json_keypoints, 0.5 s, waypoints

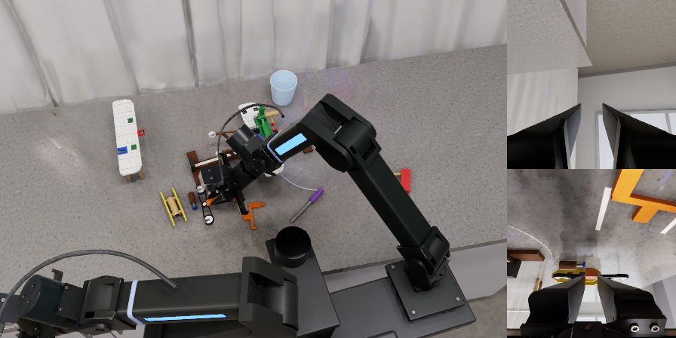R 350 109 49, -1 69 -72, -100 -3 -1, 16. L 84 498 260, 23 72 -65, -95 31 1, 23. Camera -237 174 1146, 50 -14 -85, -28 -96 0
{"right": {"points": [351.3, 25.6, 135.5, 367.5, 109.5, 49.3, 331.7, 108.2, 48.9]}, "left": {"points": [56.4, 411.0, 338.0, 63.7, 504.6, 260.2, 104.7, 491.1, 259.7]}}

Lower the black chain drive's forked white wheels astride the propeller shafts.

{"right": {"points": [365.9, -9.0, 223.1, 372.8, 68.0, 130.8, 355.5, 75.3, 137.7]}, "left": {"points": [56.3, 411.0, 338.2, 64.1, 504.4, 260.4, 104.1, 491.2, 259.9]}}
